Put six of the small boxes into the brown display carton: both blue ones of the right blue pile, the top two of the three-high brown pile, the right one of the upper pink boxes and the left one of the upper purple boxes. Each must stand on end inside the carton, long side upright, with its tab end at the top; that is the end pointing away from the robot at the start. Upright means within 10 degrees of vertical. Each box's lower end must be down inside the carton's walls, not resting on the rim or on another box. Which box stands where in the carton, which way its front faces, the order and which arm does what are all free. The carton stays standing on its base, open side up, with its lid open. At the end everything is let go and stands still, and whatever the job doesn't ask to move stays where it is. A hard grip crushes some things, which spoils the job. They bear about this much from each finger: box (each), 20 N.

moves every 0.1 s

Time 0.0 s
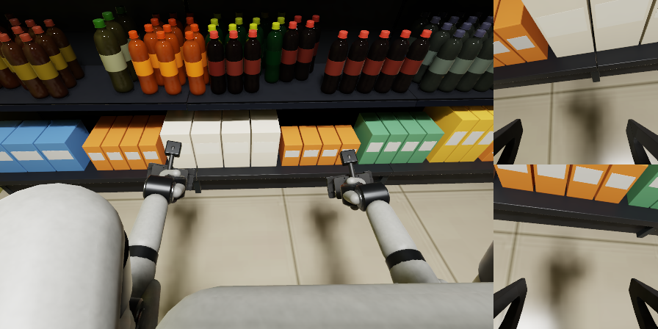C546 R584655379512567573598480502089e574599263 L442648382487564576598522499089e453598264

R497498503500499501495 L501488500500500500495 B500500499
R493499504499498502495 L501476499500500499495
R488497507499497503495 L502465499500500499495
R486497508499496504495 L502464498499499498495
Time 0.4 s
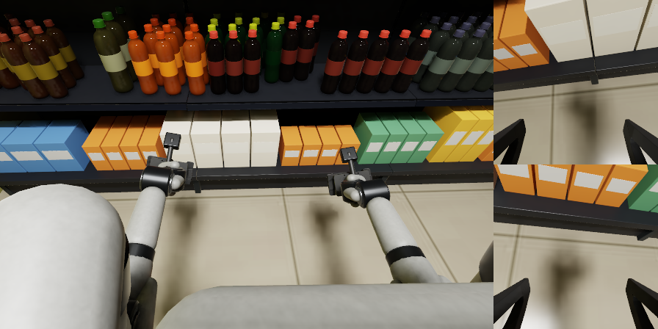C546 R583654381510567574598481504082e574598265 L443638382487564575598521498082e452597263

R484497507499495504495 L501465498499499498495
R482497507498495505495 L501464499500500499495
R480496509498494505495 L501461501500500499495
R480494510498494505495 L501460501500499499495e501497508
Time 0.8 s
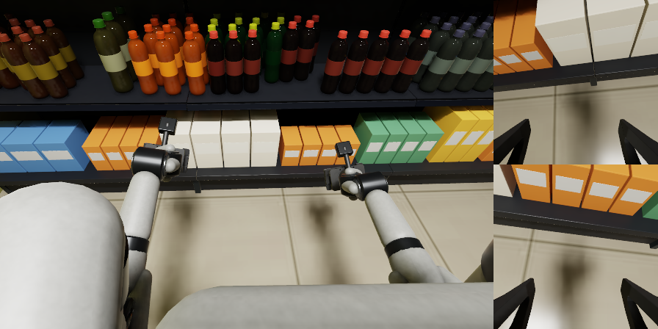C546 R578651385503568573598485510074e575597268 L443625381488566574598520499074e450596264

R484497506498496504495 L501473501500500499495e503499506
R484497506498496504495 L502474501500500498495
R481497506497494505495 L503471499499500498495
R477494508498493506495 L503459500500500498495
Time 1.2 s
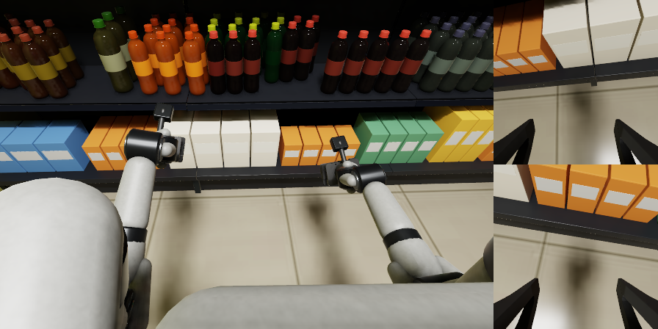C546 R573649388495569572598490516066e575595271 L443614381488567573598519499067e450595267

R484494507499496504495 L503469503
R485495505498496504495 L502472501
R480495505497494505495 L504470499
R478493507497493505495 L504463499500500498500
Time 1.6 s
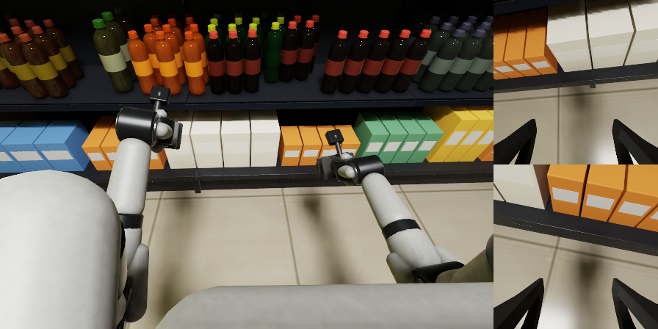C546 R568646391488570571597495522058e575593274 L444603381488568573598518499065e449592271

R476482509498492505495 L503454502
R473475509497491506495 L504454501500500498500
R471464509497491506500 L505460501
R475455509497491506500 L505464501
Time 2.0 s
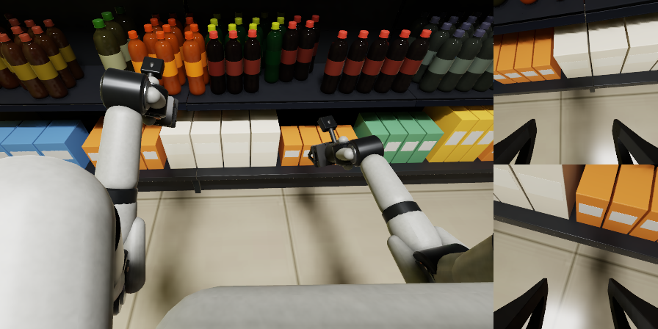C546 R559635394475571566595503532052e576588279 L446587381490568573599516499065e448587278

R475452508498491506500 L505469500500500498500
R476453506497491505500 L500469499
R476455504496491505500 L496468499
R477452502496491505500e502465516 L500468498499500499500e494475503
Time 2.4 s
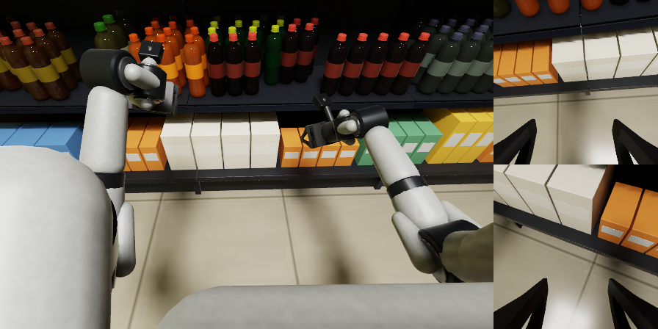C547 R549624400463571560590510543052e577586288 L446583384491568573599514499065e444586284

R480448502496491504500e502462515 L500466500501501499500e495473503
R487467500497495502500e501469508 L498475499500499500500e500478501
R486467501498495503500 L499477498
R484465496495493504500 L501473498498499499500
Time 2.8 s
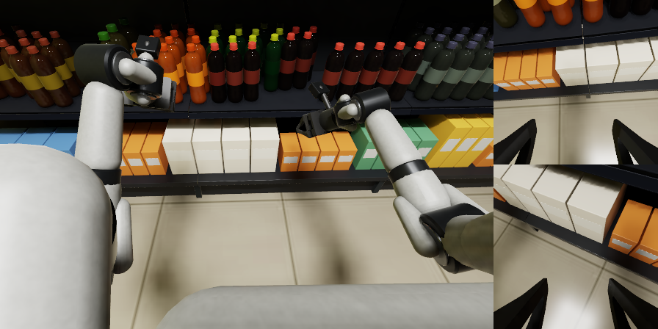C547 R538618403456572554585515550052e572581295 L440581386491567574599514500065e438585287

R480453496495492504500 L502468498
R482440501497492504500 L502467499500501499500
R488462499498495503500 L502477497498499499500
R489468496496495503500 L502477497497498499500
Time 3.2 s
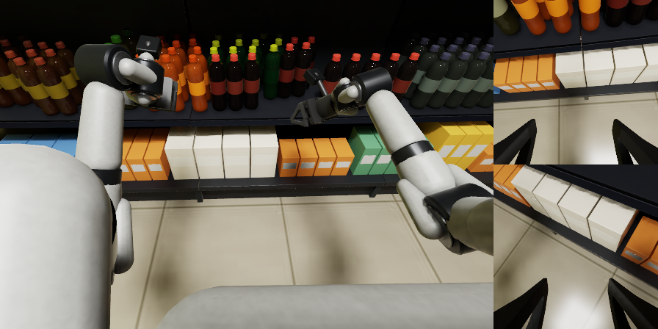C547 R541611402449571549580520556052e580576297 L448582384492567574599513499065e446586284

R487465493494494503500 L502472497497499499500
R484451494494493503500 L501469498500500499500
R489458500499495502500 L501477497498499500500
R490461498498496502500 L501477497497498500500
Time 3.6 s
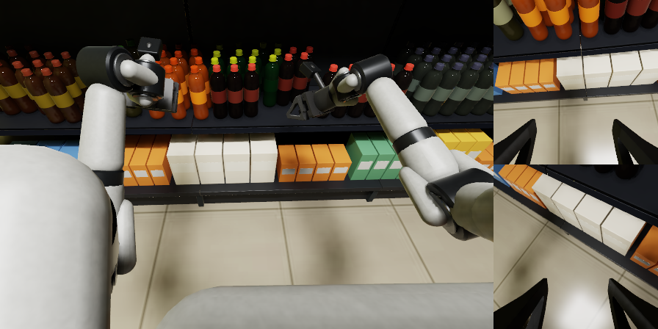C547 R535606404444571542576524561052e578571302 L447583386492567573599512499065e445586286

R489464491494495503500 L501473497497498499500
R487452491493493504500 L501469498500500499500
R491459497498495503500 L501478497498499499500
R493461497498496502500 L502478497497499499500
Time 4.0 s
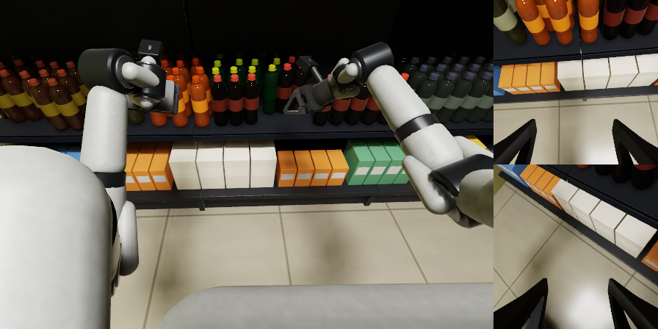C547 R534600401439571535571529564052e581564302 L450582384493568573599511500065e448585285

R492461491494496502500 L502474497497499499500
R491451490493495503500 L501469497
R490438494496494503500 L501468498500500499500
R494460496498496502500 L502477497498499499500
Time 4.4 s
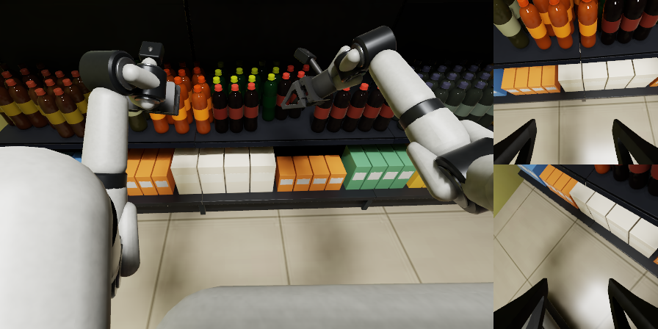C547 R529594397434570527565535567052e579560304 L448584382493568573599510500065e447587283

R495466493496497502500 L503478497497499499500
R495462490494496503500 L501474497497499499500
R493449489494495503500 L502469497
R494438493496496502500 L501468498500500499500
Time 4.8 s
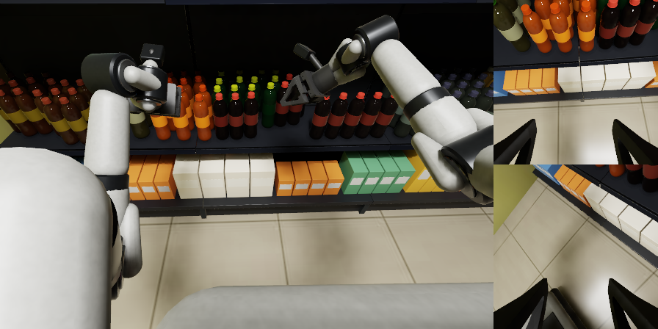C547 R526589394431570520561541568052e578556304 L447585381493569573600509500065e446587282

R496459495497498502500 L501477497497498500500
R496464493496497502500 L502477497497498499500
R496460489494497503500 L503473497497499499500
R496446489494497503500 L502470498499501499500
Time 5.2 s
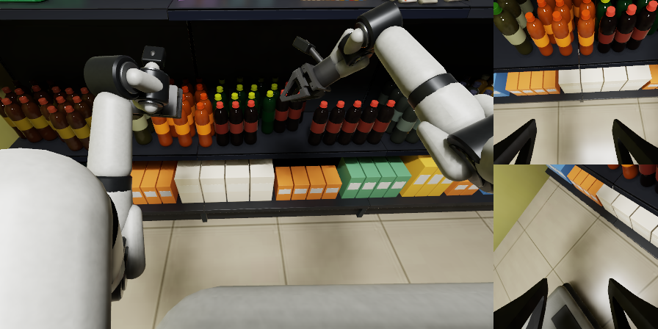C547 R527586391429569514558546568052e580552305 L449588381494569572600508501065e449589281

R496457495498498502500e503453501 L501478497497499500500
R497458495498498502500e503452501 L501477497497498500500
R500459492495498501500 L501474497497499499500
R502446491494498502500 L503469497
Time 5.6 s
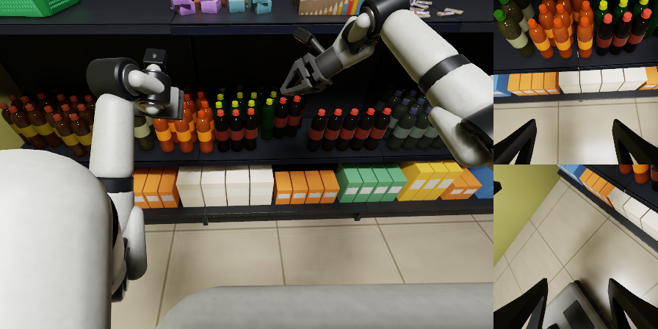C546 R526579389427568511556550566052e579545304 L450588383496570572600508498065e447589283

R497434492496497503500 L502468498500500499500
R497457494498498502500 L501477497498498499500
R498462492497499502500 L502477497497498499500
R500457489494499503500 L502474496497499499500
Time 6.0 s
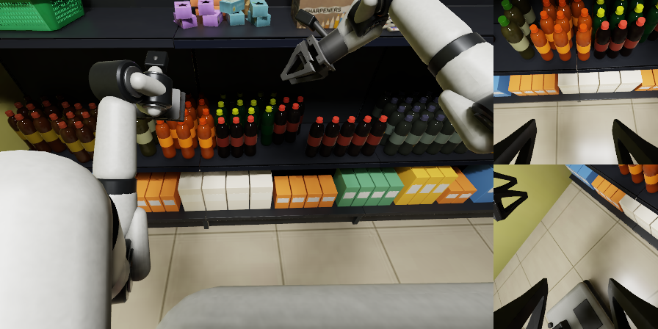C546 R523571392425565506552553567052e578540310 L449590386495570571600507500065e448590287

R501443489494499503500e501444499 L501469498499500499500
R498456494498499502500 L501478497497499500500
R499457494498499501500 L502477497497499500500
R500463492496499501500 L501478496
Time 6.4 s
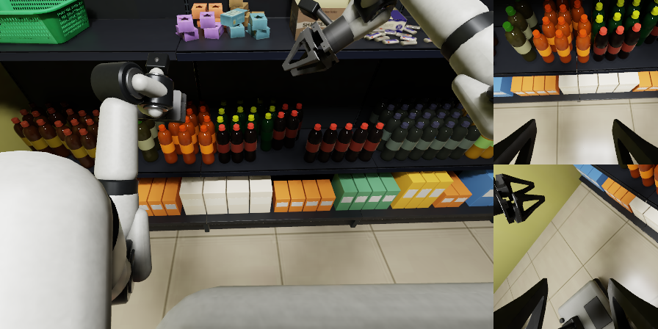C547 R524565386423564503550557566052e579535306 L450591382495570571600507500065e449591283

R501459492495499503500 L501478497
R499454493497499503500 L502478497
R499469494 L502486498
R499472493497500502500e502467497 L501486498499500499500
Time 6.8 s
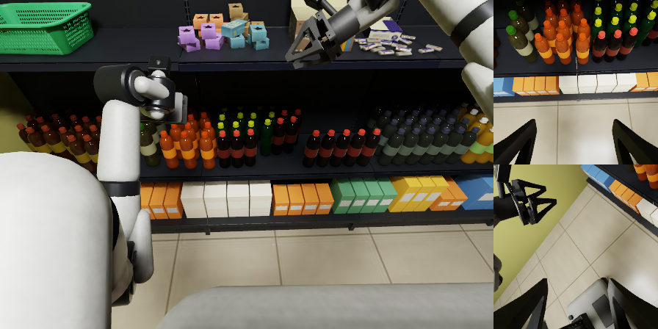C547 R524561383421561499546560565052e581531305 L451594381495571570600506501065e452592281

R499468492497500503500e502463496 L501485497
R503462496498501501500 L501482497498499499500
R503467499 L501486498
R500471494498499502500 L504483510500502498500
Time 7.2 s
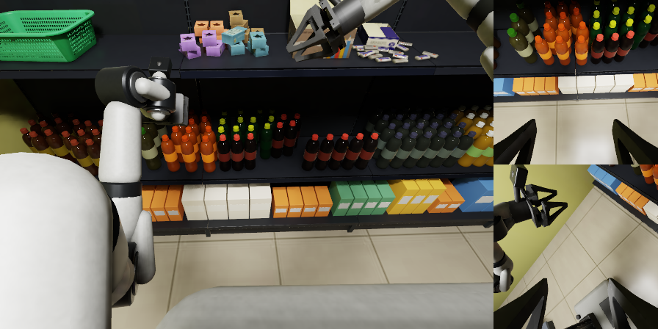C546 R528551379420560499545562564052e585523302 L455591379496572569600505501065e455588280

R499473490496499504500 L507481522501504498500
R501471489496500504500 L512468534504506497500
R500467489497500504500 L514459540506508497500
R499471490497500504500e500476493 L510460534505507498500
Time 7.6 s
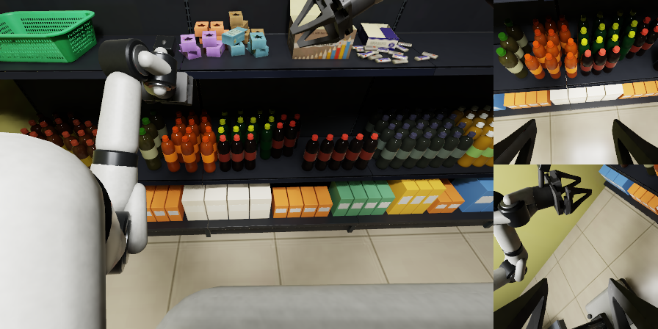C547 R525542378417555496542567562052e582519303 L456583395504569572600502493065e450581291

R500477492498500503500e499477493 L507464527504505499500e502472520
R502482495499501502500 L507467523504505498500e504475517
R501483495 L510467521503505498500
R501487495498500502500 L508466519503504499500
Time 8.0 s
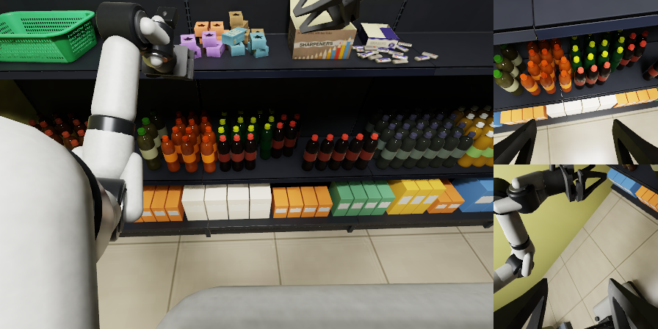C547 R525535376415553495540569561052e582513301 L459572404510566575599500487065e449570297

R500488496e497484494 L506467517504503499500
R500490496499500502500e497483494 L503475512503502499500
R499492497 L502482508501502500500
R501494499 L502485507501502500500
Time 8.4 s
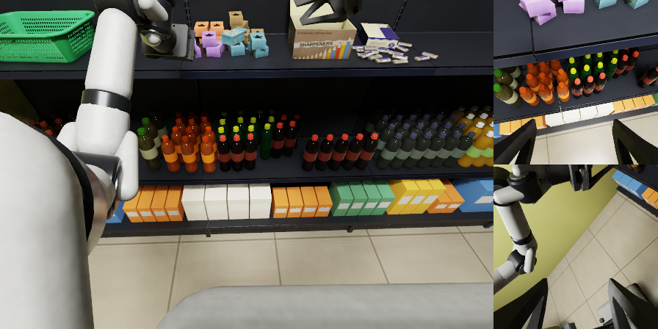C547 R524532375414551494537570560052e581509300 L460563409513563576599500484065e449563301

R502496499 L502484507
R502498499 L502487506501501500500
R502498499e496489496 L503490504e495487501
R501498498499501500500e495488496 L503491503501502499500e494488501
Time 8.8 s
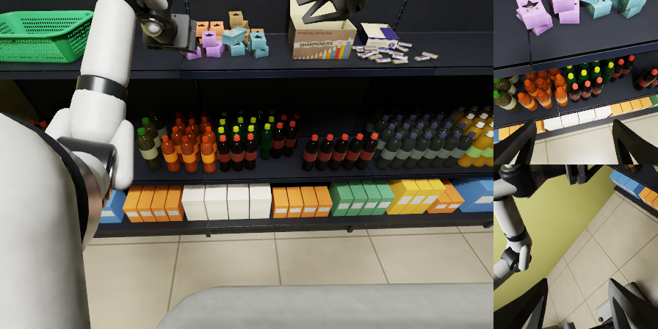C547 R525532375414551495539570560052e580507299 L461559411514562577598500482065e448558302

R499495498 L498491503
R499494499 L499491504
R501497500500500500500 L501490504
L502492502
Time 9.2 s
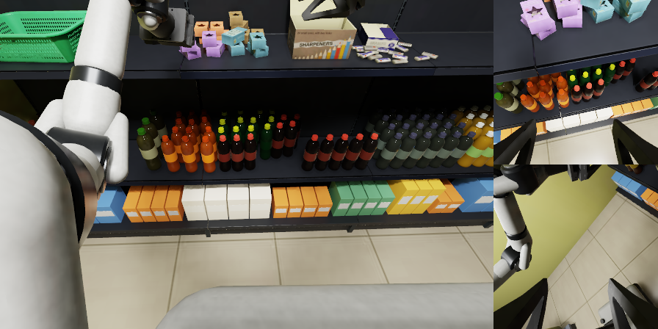C547 R525530374414551495538570560052e580505298 L460557412514562577598500482065e447555303

L502496501
L502499500
hold
hold
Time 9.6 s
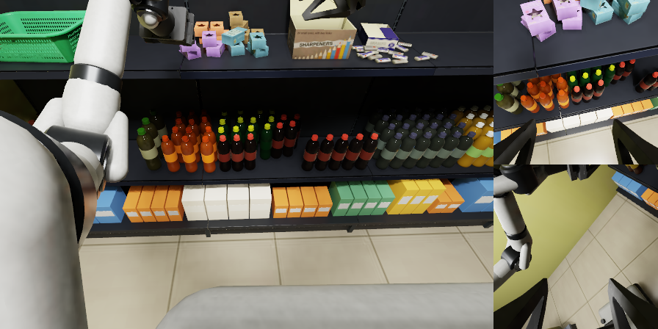C547 R525530374414550495538571560052e580505298 L460557412514562577598500482065e447555303

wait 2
B504497501
B508494502
B512491503
B514488504
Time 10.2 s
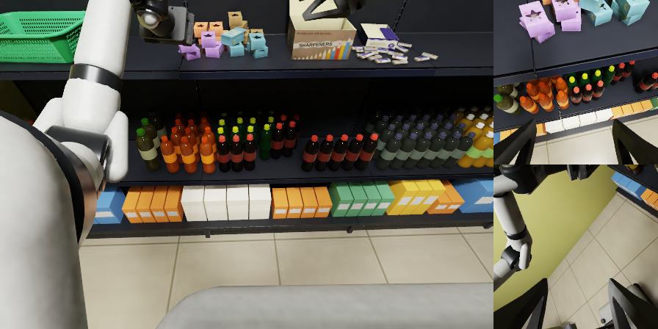C547 R525530375414550495538571560052e580505299 L460557413514562577598500482065e448555303

B515487504
B515487505
B515487505
B515487505
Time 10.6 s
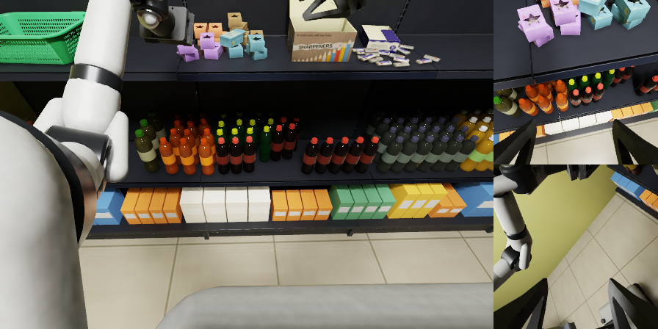C546 R527529375414550496538571560052e581504298 L462555413515562577598500481065e449554304

B515487504
B515487504
B515488505
B515488505
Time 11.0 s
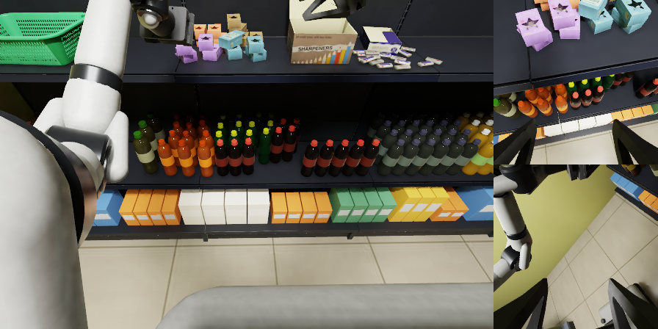C546 R524531373414550496538571559052e578506296 L460557411515562577598500481065e446556302

B515488505
B514487505
B514487504
B514487504
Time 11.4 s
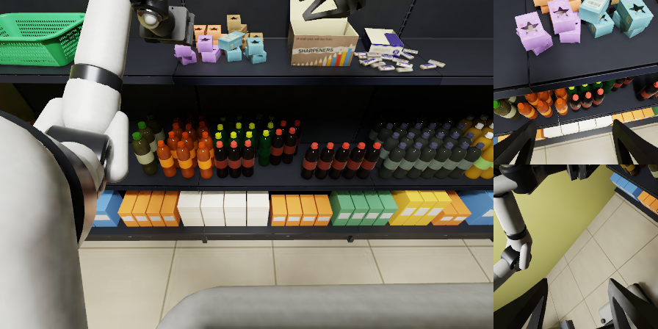C546 R526528379414550495538571560052e580504302 L461555416514562577598500482065e448554307

B515487504
B515487504
B515487505
B515487505
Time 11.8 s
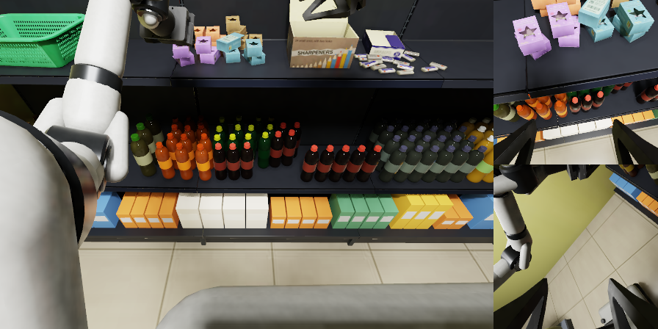C547 R523532374414550495538571560052e577507298 L458559411514562577598500482065e445557302

B515487505
B515487505
B515487504
B515487504
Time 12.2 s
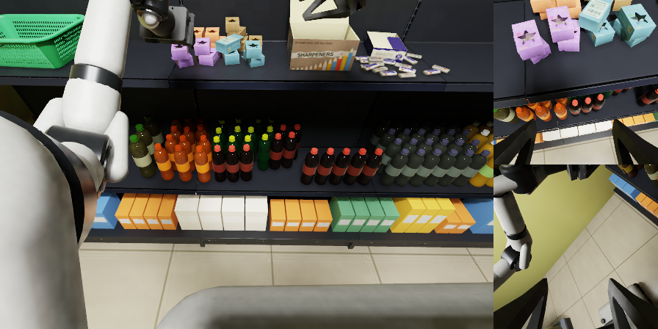C547 R525530370414550497539571559052e577505292 L461556409516562577598500479065e445555300

B515487504
B515487505
B515488505
B514488505
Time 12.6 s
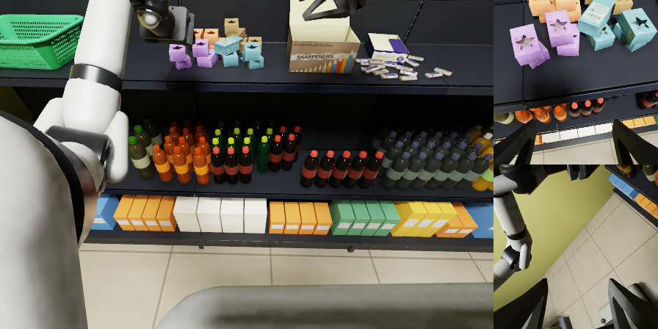C547 R523530374414550495538571560052e578506298 L459557412514562577598500482065e446556303

B514488505
B514487504
B515487504
B515487504
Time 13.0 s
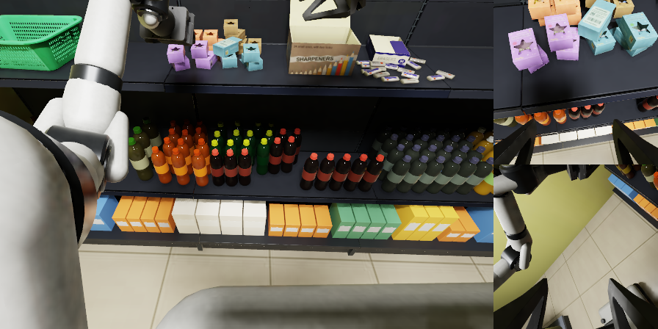C547 R524532376414550495538571560052e578507300 L459559414514562577598500482065e446557305

B515487505
B515487505
B515487505
B515487505
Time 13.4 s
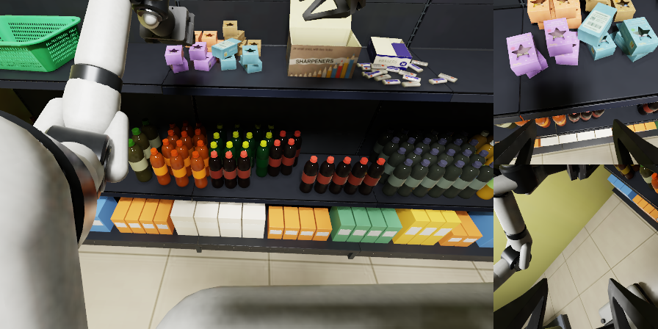C546 R522531376414550495537571560052e577506300 L457558413514562577598500482065e445556304

B515487504
B515487504
B515487505
B514487505
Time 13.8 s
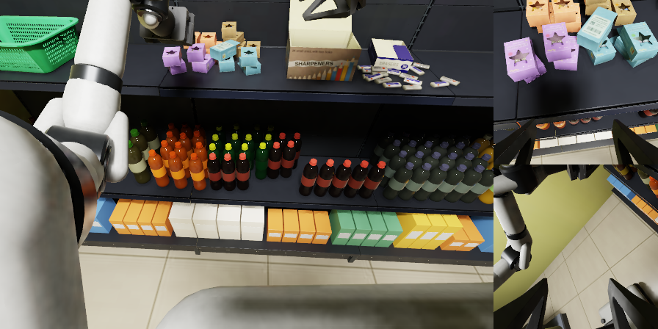C546 R525531377414550495538571560052e579507301 L460558415514562577598500482065e447557305

B514487504
B514487504
B515487504
B515487505
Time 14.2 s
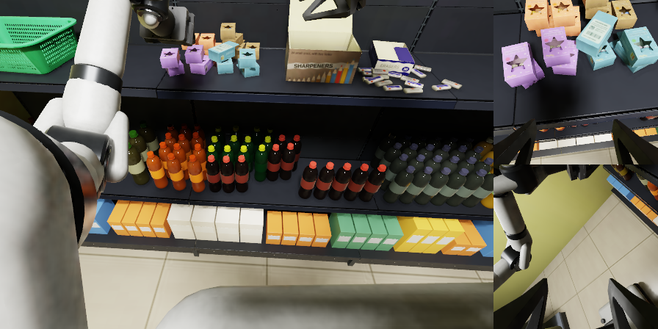C547 R525530377414550495538571560052e580505300 L460556414514562577598500482065e447555305

B515487505
B515488505
B515488505
B515488505
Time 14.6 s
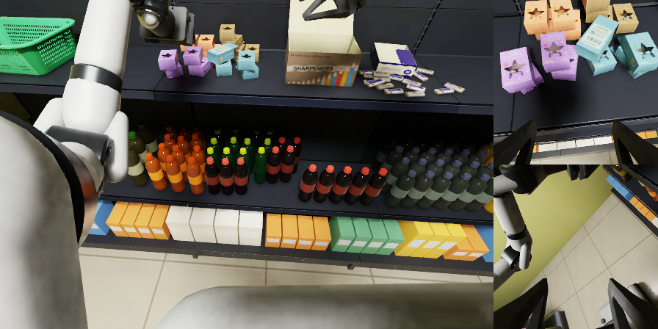C547 R524531373414550495538571560052e579507297 L460558411514562577598500482065e447556302

B515487504
B514487504
B514487504
B514487505
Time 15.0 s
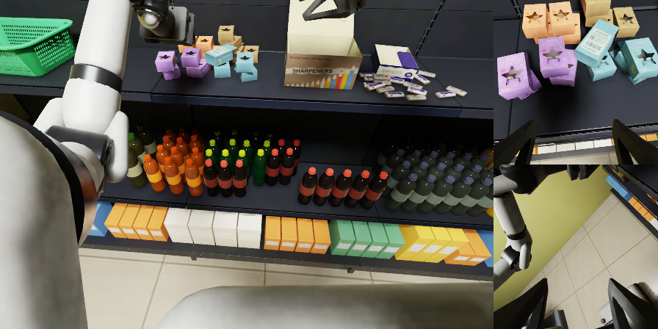C547 R525527379414550495538571560052e579502302 L460553416515562577598500481065e447552307

B515487505
B515487505
B515487505
B515487504
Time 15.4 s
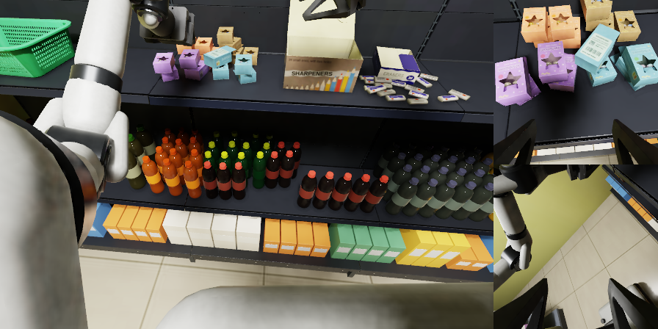C546 R524531376414550495538571560052e578506300 L459558413514562577598500482065e446556304

B515487504
B515487505
B515487505
B514487505
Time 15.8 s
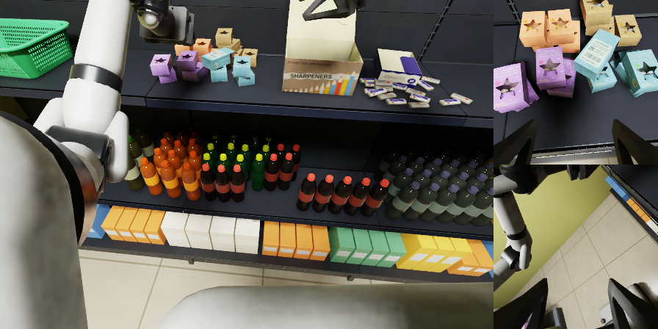C547 R523527374414550495538571560052e578502297 L459554412514562577598500482065e445552302

B514487504
B514487504
B515487504
B515487505
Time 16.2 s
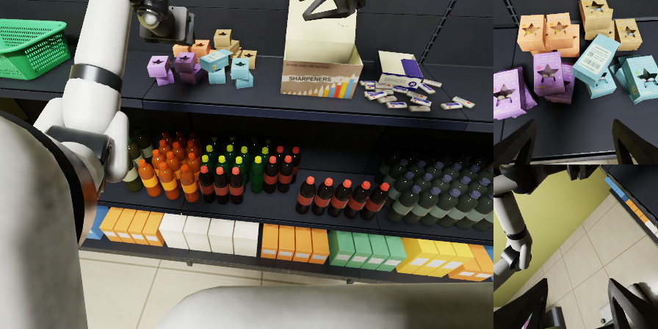C546 R523529375414550494537571560052e578504300 L457555412513562577599500483065e446554303

B515487505
B515487505
B515487504
B515487504
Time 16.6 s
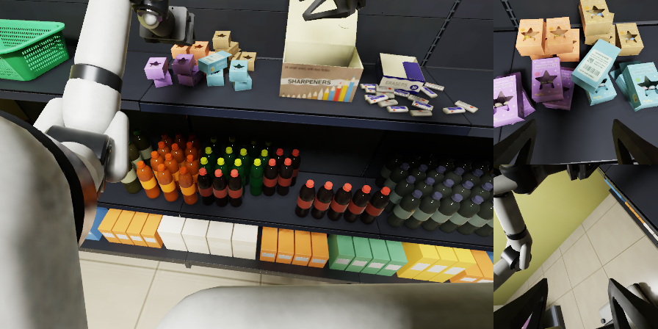C547 R525532375414550495537571560052e580508300 L460559413514562577598500482065e448558303

B514487504
B514488505
B514488505
B515488505
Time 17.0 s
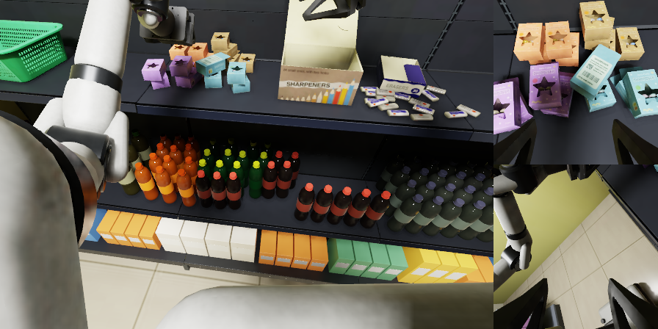C547 R524530374414550495538571560052e579506298 L459557412514562577598500482065e447556303

B515487505
B515487504
B515487504
B514487504
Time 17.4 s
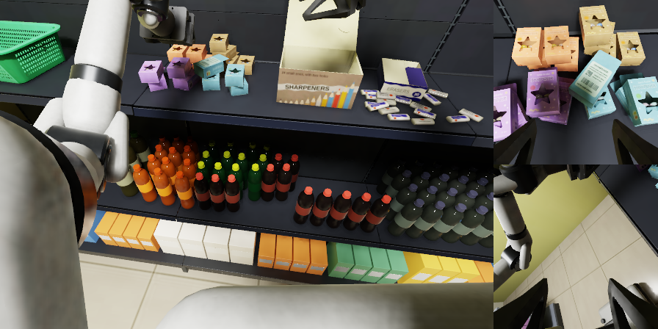C546 R522528375414550495538571560052e577503299 L457554412514562577598500482065e445553303

B514487505
B514487505
B515487505
B515487505
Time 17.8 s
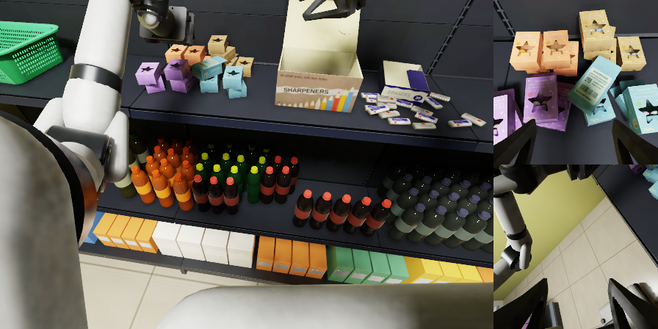C547 R526528374414550494537571560052e581503298 L461555411514562577598500483065e449553301

B515487504
B515487504
B515487504
B515487505
